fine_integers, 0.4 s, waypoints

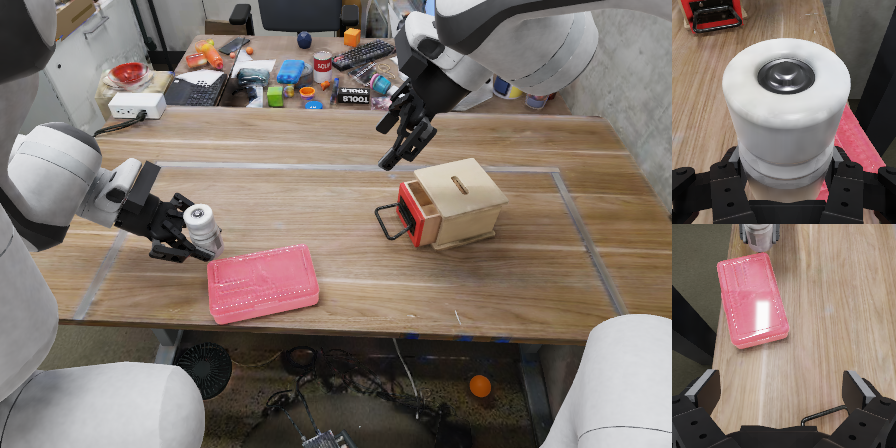R 450 -53 314, 0 54 -84, 100 1 1, 85. L 401 256 125, 0 -80 -59, -100 0 -1, 48. Camera -100 5 734, 67 2 -74, 3 -100 0
45042,-5300,31398,-18904,-19169,-5582,8450,40056,25567,12527,16531,-16736,8500,4758

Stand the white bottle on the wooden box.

44874,-4618,31635,-18658,-18748,-5875,8468,42640,10406,18339,16774,-16804,8149,3587
